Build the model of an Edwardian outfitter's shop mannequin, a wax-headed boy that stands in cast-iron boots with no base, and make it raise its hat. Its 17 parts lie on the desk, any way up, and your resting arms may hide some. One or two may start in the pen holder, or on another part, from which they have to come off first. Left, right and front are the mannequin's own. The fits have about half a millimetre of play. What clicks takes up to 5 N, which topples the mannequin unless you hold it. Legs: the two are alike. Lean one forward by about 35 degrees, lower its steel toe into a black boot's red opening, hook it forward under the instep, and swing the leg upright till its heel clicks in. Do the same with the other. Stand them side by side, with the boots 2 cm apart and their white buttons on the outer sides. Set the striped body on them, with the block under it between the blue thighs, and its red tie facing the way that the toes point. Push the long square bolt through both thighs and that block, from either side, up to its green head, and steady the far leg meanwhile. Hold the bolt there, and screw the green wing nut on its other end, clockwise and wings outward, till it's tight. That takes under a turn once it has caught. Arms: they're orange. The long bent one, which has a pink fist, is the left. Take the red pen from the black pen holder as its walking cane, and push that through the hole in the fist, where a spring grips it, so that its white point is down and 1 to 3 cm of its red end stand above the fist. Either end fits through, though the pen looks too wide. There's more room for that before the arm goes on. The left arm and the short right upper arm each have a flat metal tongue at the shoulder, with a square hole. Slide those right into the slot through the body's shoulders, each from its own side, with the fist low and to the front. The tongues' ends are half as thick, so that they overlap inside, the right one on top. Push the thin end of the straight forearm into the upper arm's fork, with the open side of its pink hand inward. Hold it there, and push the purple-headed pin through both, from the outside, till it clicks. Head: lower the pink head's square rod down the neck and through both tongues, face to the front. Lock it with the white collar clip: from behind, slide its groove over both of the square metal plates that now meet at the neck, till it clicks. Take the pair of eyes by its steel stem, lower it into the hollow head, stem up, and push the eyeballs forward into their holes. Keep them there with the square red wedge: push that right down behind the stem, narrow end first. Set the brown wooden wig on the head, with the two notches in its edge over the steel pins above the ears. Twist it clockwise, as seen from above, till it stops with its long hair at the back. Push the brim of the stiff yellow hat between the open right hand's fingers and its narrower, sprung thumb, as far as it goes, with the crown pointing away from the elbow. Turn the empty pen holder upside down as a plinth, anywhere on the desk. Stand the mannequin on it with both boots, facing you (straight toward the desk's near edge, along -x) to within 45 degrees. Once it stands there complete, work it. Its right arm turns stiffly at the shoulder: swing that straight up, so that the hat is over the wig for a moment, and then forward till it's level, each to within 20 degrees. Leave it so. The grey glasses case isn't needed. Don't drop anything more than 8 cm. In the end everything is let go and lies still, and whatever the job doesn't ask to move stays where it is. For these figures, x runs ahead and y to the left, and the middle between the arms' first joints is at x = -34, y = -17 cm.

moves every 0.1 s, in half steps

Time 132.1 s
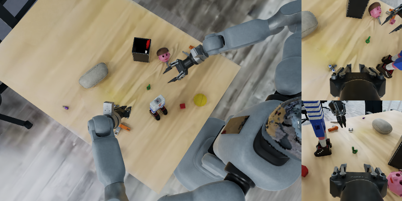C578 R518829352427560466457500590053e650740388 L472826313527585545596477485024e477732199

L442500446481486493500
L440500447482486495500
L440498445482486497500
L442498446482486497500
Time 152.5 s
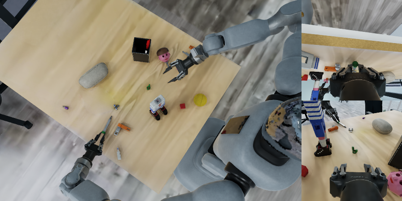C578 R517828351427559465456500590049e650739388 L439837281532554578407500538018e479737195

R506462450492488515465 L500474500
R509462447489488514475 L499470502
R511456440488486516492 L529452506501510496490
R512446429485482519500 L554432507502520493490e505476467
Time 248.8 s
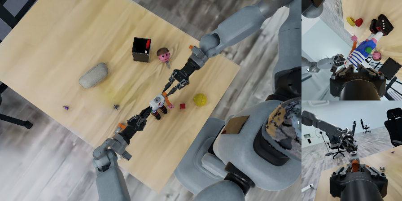C578 R514788319431525432436524573024e628709396 L501792306562518576437569535013e485729177

R501502496 L504500501
R501502496 L504500501
R501502496 L504500501
R501502496 L504500501
R501502496
R501502496
R501502496
R501502496
R501502496
R501502496
R501502496500500500520
R501502496500500500520
R501500496499498498515
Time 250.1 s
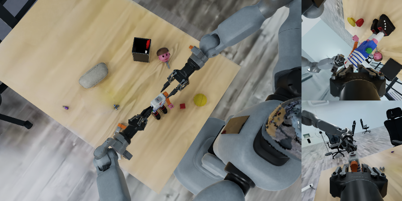C578 R514789319431526432437524573041e627709396 L502792307563518576437569536013e485729177

R501500496499498498505 L496500499
L496500499
L496500499
L496500499
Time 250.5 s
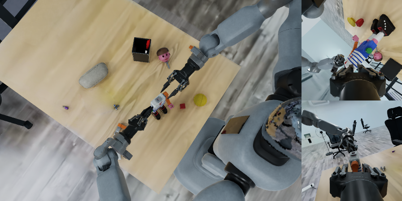C578 R515789318432526432436525573043e628709396 L502792307563518576437569536013e485728177

R511496507 L483498484
R520494517 L469494467
R532490538 L462506465491486505500
R544486549500502500500 L462520472482474510500
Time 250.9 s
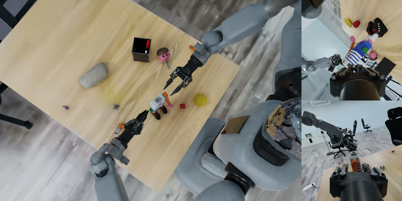C578 R519787323432526431436525573043e633708395 L496793301557523579433569528013e488726172

R527490536 L478524475480472510500
R510498512 L487524483480472510500
R503500497 L489526484480470508500
L489526484480472508500
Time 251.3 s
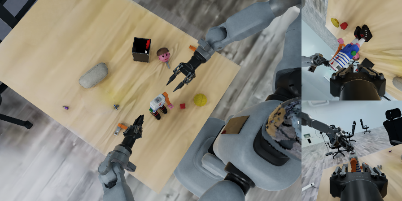C578 R521786326431526432437524573043e638707394 L490800298536540584424565501013e495721161

L491526484480472508500
L487526485480472508500
L489526484480472508500
L489528484478472511500
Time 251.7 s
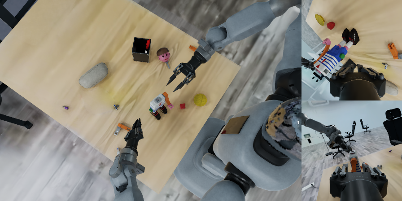C578 R521786326431526432437525573043e639707394 L486807294514556582423558474013e500719156

L489528484480472510500
L490526486480470508500
L489528484478470509500
L490526486480472510500
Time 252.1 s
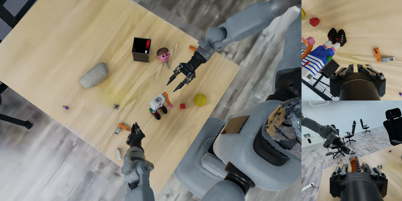C578 R521786326431526432437525573043e639707394 L481813290491568572428545448013e500719155

L490528488480472510500
L490532486480472508500
L490530488480472508500e472534533
L487530485480472508500e470542540
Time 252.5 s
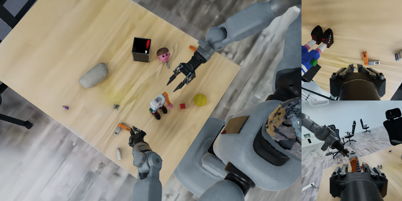C578 R521786326431526432437525573043e639707394 L477820286471578556439530427013e495724162

L486526489481472508500
L484526490481474508500
L493518496487484506500
L489514499493490504500
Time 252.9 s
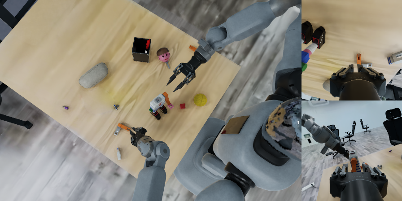C578 R521786326431526432437525573043e639707394 L475824284460581542449518416013e489730171

L485516498495490504500
L487518498495492504500
L489516499496494501500
L489514497496494501500
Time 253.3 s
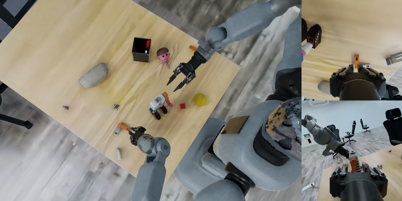C578 R521786326431526432437525573043e639707394 L474827284457582537453515413013e487733175

L489512497496494501500
L491512498496494501500
L491512498497494503500
L494506500
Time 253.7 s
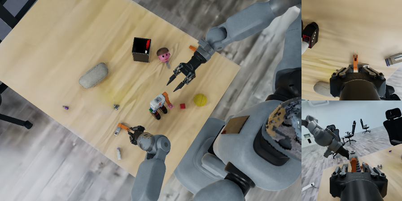C578 R521786326431526432437525573043e639707394 L472829284454582534456513411013e486735178

L497504497
L495502497
L495502497
L497502497
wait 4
L489516505500500500522
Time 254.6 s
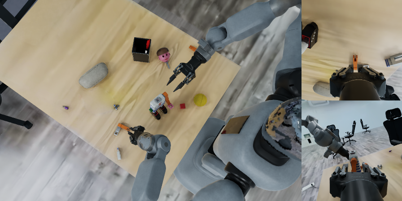C578 R521786326431526432437525573043e639707394 L472830284454582534456512411016e486735179

L482526510500500500522
L485522507500498500515
L489518505
L490518507
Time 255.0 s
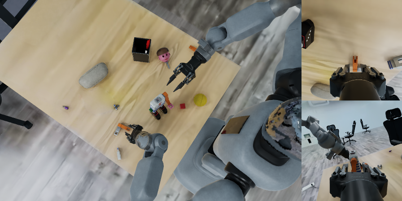C578 R521786326431526432437525573043e639707394 L469834286454582534457513411033e485737181

L489518505
L491514505
L495510504
L495508504
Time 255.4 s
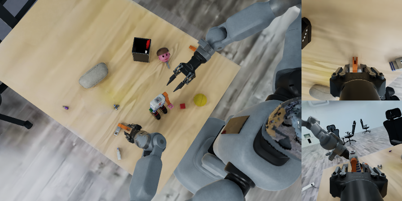C578 R521786326431526432437525573043e639707394 L468836287454582534457512411033e485738182

L493510504
L493512506
L495510504
L497506503
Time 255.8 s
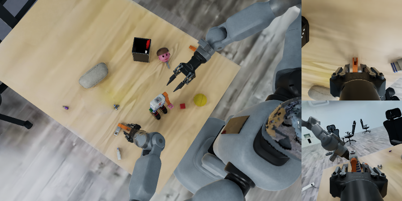C578 R521786326431526432437525573043e639707394 L467838287454582534457512411033e485739183

L498502501
hold
hold
L500500500500500500467
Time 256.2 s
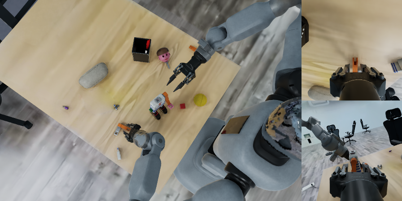C578 R521786326431526432437525573043e639707394 L467838287454582534457512411028e485739183

L501500502500500500467
L500500500500500500478
L500500500500500500486
L500500500500500500486
L500500500500500500486
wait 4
R488512508511494509495 L500482500
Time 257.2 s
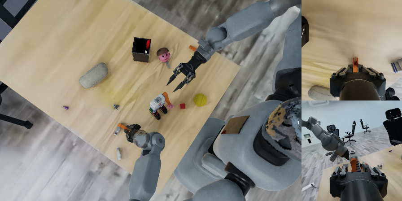C578 R521786326432526432436523573043e638707395 L467838287454582533457512411016e484739183

R478522517525490520495 L500464500
R468530524530490522494 L501450510504494493490
R467528522529490520494 L501448516506486484490
R467528522529490520494 L499458523508480479490
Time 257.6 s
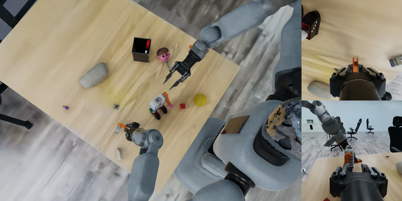C578 R516792330433530432428497570036e631708396 L468831289459585532465518408016e484736182

R467526522527488521494e474520504 L499470530511476476490
R469528522527488521500e478524503 L497480530511474476490
R466526525528490523500 L493480531510474476490
R467524522528490523500 L493480531509472474490
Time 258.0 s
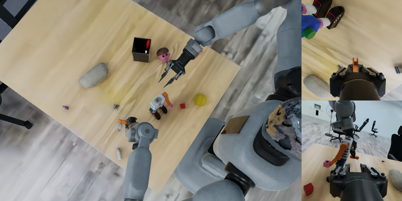C578 R511798334434533433425472560031e625711396 L469827294471590531487529405016e483737185

R467524522527490521500 L491480532510472476490e498518515
R467526521527490521500 L492480530510474476490e502520512
R467526521527488521500 L498484528511474474490
R467526521527488521500 L495484531511472474490
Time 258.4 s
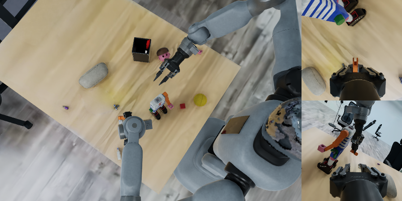C578 R505803338435537434426450545031e619713396 L470824300482593533512535407016e483739187

R465526523528490523500e477520499 L495486531509472474490
R467526521528490523500e479520498 L495486531509472474490
R468526520527490521500 L496486528509472474490
R468524520527488521500 L496486528509474474490
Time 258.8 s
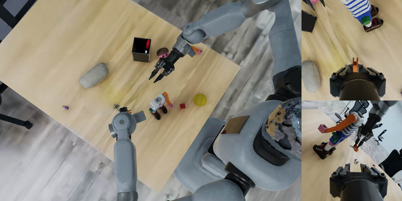C578 R499809342434540437433430526031e614716396 L470821306494593536537536414016e483742190

R467524522527488521500 L497486530511474474490
R467524522527490521500 L495488531511472474490
R467526521527490521500e457500494 L497492530509472474490
R467526521527490521500e450494492 L497492532509472474490
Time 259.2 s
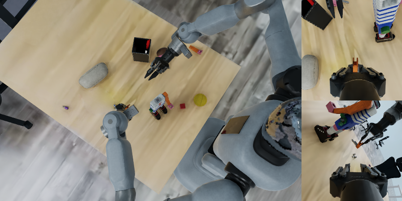C578 R493814346432542440444417505031e608718395 L471819312504590542560532426016e483745193

R471530521529488520500 L497492532510472472490
R464532511525490520500 L495494533510472472490
R456536499522492516500 L495496531509472474490
R470520492511494509500e445494485 L497496532509474474490e512534513
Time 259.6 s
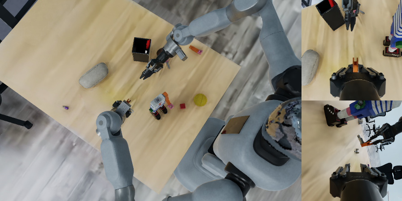C578 R486820348431543442455412487031e600720393 L471818318513586550578522442016e484750195

R488502495e459478489 L499496532509474474490e514536512
R499504504 L499498532510472472490
R499502502 L499500532510472472490
L497502532508472472490
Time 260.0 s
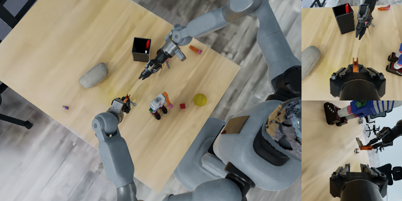C578 R485821348431544442456412486031e596718392 L472818325519579559591508459016e487757197

Re477482492 L497502532508474472490
Re472478492 L499502532511474474490
L497506530511472474490
L500506529508472472490
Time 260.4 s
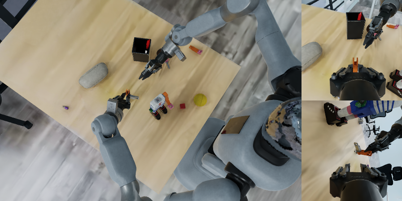C578 R486821348431544442455412486031e592715391 L472819331521570568597492478016e492764198

L499504530508472472490e514522504
Re484488494 L499502532510474472490e513520502
Re481484493 L498508528509474474490
L499508517506484484490
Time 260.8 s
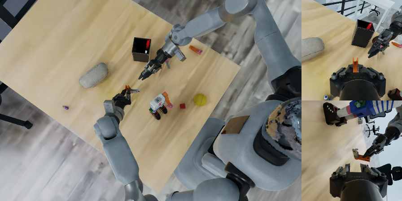C578 R485820348431543442456411486031e590714390 L473820337521562576596474494016e495769199

L500502515504486486490
L498498520506484484490e504502499
L502502520507484483490e499498496
Re486488494 L496504507504492493490
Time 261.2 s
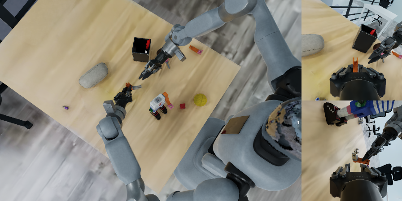C578 R485820348431543442456411487031e590713390 L473820341520557580593464503016e497771200

Re483486493 L495502506502492493490
L497500511503490491490
L500500515505488488490e495494497
L500500513505488488490e490486495
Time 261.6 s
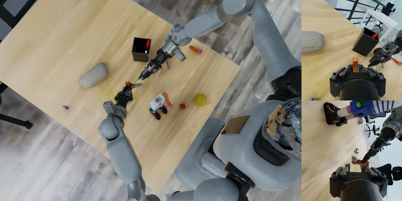C578 R485820348431543442456411486031e588712389 L473821343518553583590457509016e497771199

L496502507502490493490
Re490492495 L496500507501496498490
Re490492495 L499496504
L499494504
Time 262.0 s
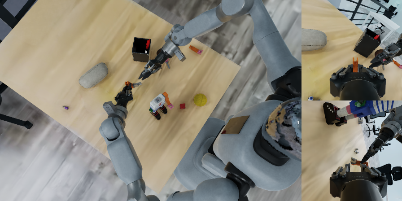C578 R485820348431543442456411486031e586711388 L473821344517553583588455511016e497771199

L499496502
L499496502
L499494502
L499494502
L499496502
L499496502
L499496502
L499496502
L499496502
L499496502
R491510490 L499496502
R482518482499500504500
R486516481
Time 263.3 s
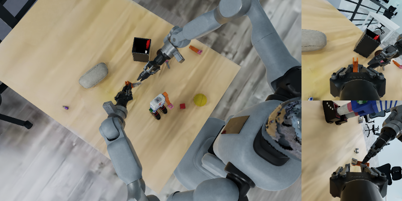C578 R483823346430542442457411486031e584713388 L473821344516553583589455511016e497771199

R487514485
R484508488
R485508486e473500485
R488508489e473496485
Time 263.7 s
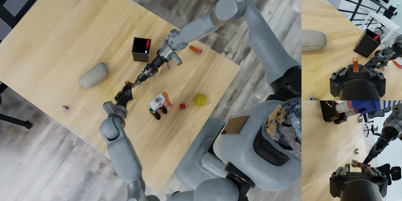C578 R480824344430542442458410487031e581715386 L473821344516553583589455511016e497771199

R495508491
R494506493
R491506492
R491506490
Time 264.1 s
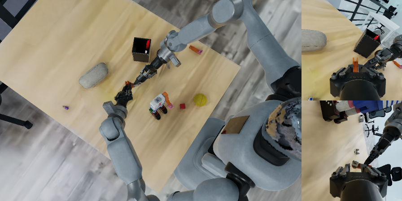C578 R479825343430542442457411486031e578715384 L473821344516553583589455511016e497771199

R493506492
R496504495e485496492
Re487494491
hold
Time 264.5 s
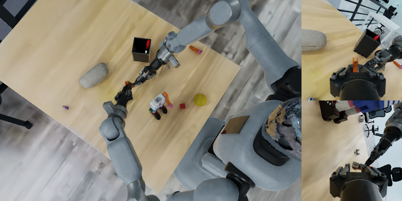C578 R478826342430542442457411487031e576715383 L473821344516553583589455511016e497771199

hold
hold
R500498500500500500469
R500498500500500500469
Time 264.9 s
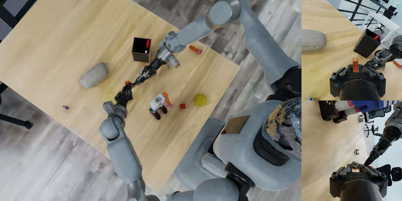C578 R478825342430542442458410487021e576715383 L473821344516553583589455511016e497771199

R500502500500500500480
R502502499500500500481
R502502499502500499481
hold
hold
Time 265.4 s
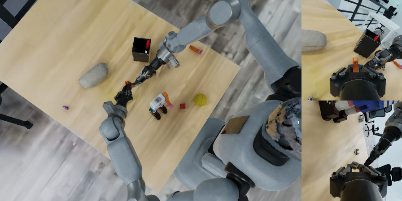C578 R478825342430542442458410486020e576715383 L473821344516553584589455511016e497771199

hold
hold
L499500498499500498521
L499500498500500500521
L500500500500500500518
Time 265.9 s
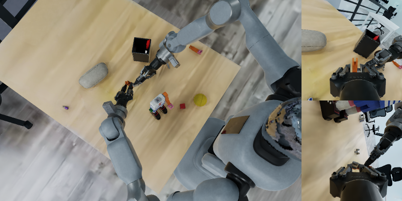C578 R478826342430542442458411486020e576715383 L473821344517552584588454511032e497771199

L499502498500500500505
hold
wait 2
L495492485
L493484471
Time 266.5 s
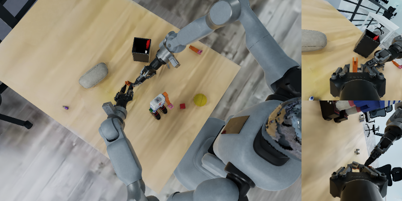C578 R478826342430542442457411486020e576715383 L472820342516552584588455511035e496769197

L489480451500502506500
L490480438499504511500e483448438
L488482433500506513500e482438434
Re484494490 L487490431499508517500
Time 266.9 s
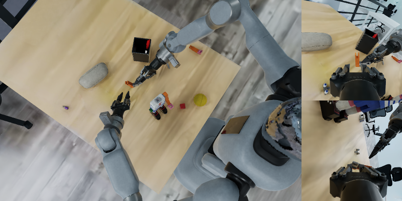C578 R478826342430542442458411486020e576715383 L469816329515553583592462509035e494761186

Re484492490 L492502431499510517500
L491506430497512518500
L496506457497508511500
R497500490506494507490 L493502456497508511500
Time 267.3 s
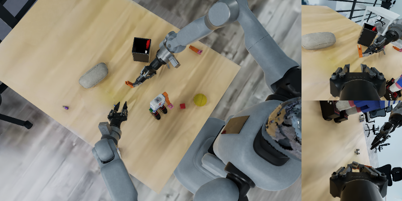C578 R478826342430542442458410485020e574714382 L466816318514556582596472503035e495754177

R492500480512490513490 L493504443498512513500e500460465
R491502476515488514490 L482506426495512518500
R497502482509492508490 L491504455497506511500
R497502484509492508490 L494502458497508509500
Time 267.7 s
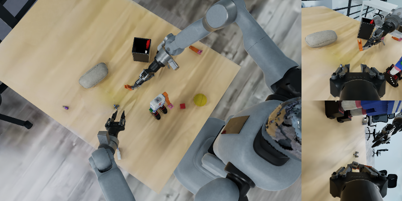C578 R477826338431541441467409475020e572714380 L464817306514559579598481496035e495747171

R496502480512488513490 L493504443495512512500
R492502475515486514490 L482506426492512515500
R495504485509492510490 L489502455495508510500
R494502487509494510490 L492502459494510508500
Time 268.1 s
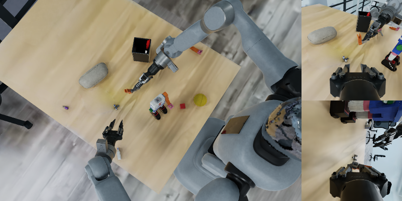C578 R476826334432540439477409465020e570714379 L462818295515563576599489489035e496742166

R495504483514490512490 L491504442493514511500
R492500475515486514490 L480504427491512513500
R497500482509492510490 L486504454494506508500
R496502487509492510490 L487504456493508506500
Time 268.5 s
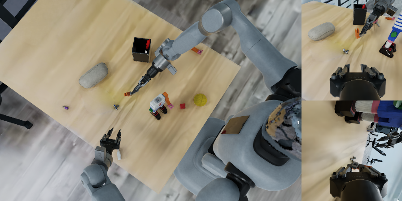C578 R475826330433540438488411456020e568715377 L460818284517568571598495482035e497737162

R494502481514490512490 L488504441490514507500
R492502475515488514490 L476504426486512510500
R497502484509492508490e503508503 L484502455492506507500e509494489
R496502487509492510490e506510505 L489504455491508505500e508498491
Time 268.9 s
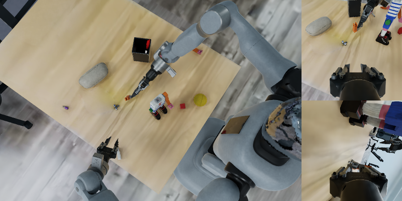C578 R474826326434540436499415448020e566715376 L457819273518574565596499474035e498734160

R491498484512490513490 L488506441489512505500
R489500476515488516490 L479504429488512508500
R491500484509492510490 L482502453492506507500
R492502481512490513490 L493500485
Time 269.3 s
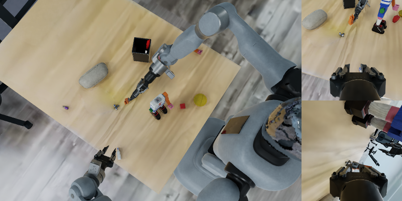C578 R472826322435539435510420441020e565716374 L454820262519579558595501468035e499732158

R492502473520484519490e494506493
R490502461523480522490e491506490
R485498463522482525490
R487500462521480523490
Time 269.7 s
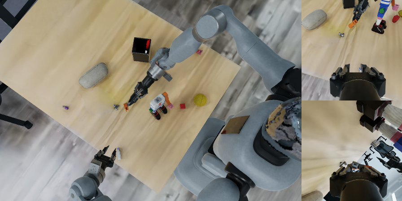C578 R471826315438539432531433432020e562716372 L454820262519579558595501467035e499732158

R489502464523480522490
R486502469524482524490e488504489
R487500464524482524490e494508493
R483498463521482523490
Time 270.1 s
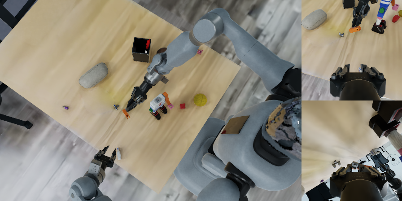C578 R469827308441541431551453428020e559717369 L454820262519579558595501467035e499732158

R485498463521482523490
R485498463522480525490e490504488
R488502468523480522490e496508495
R482496468521484523490
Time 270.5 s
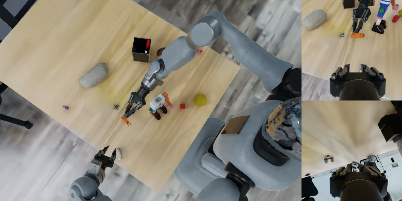C578 R467827300444544430567475430020e556717365 L454820262519579558595501467035e499732158

R483496463522482525490
R486498460522480525490e487502483
R488502466523480522490e493506492
R482496468522484525490
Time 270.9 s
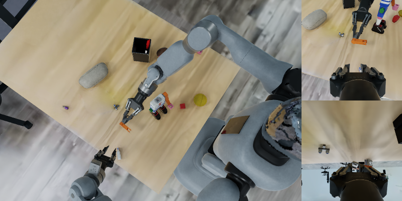C578 R465828293446546430579499439020e553717362 L454820262519579558595501467035e499732158

R483496463522482525490
R492498475512488513490e499508498
R493502483512490511490e504514507
R487502485513490517490
